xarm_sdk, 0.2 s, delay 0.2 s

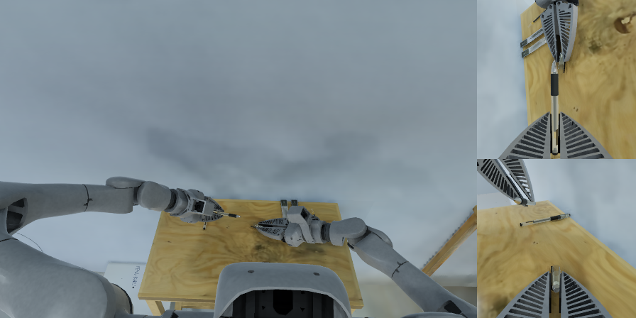R 520 -33 21, 36 79 -50, 91 -42 0, 12. L 525 117 89, 38 -54 -75, -82 17 -54, 9. Camera -91 42 946, 72 2 -69, 4 -100 2
right.set_servo_cartesian([520.4, -32.6, 20.9, -179.6, -60.0, 64.7])
right.set_gripper_position(86)
left.set_servo_cartesian([525.4, 117.2, 89.2, -144.1, -22.4, -116.7])
left.set_gripper_position(64)

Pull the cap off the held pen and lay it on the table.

right.set_servo_cartesian([519.9, -31.9, 20.3, -179.8, -59.9, 65.1])
right.set_gripper_position(0)
left.set_servo_cartesian([524.1, 117.4, 87.4, -144.3, -22.5, -116.7])
left.set_gripper_position(0)
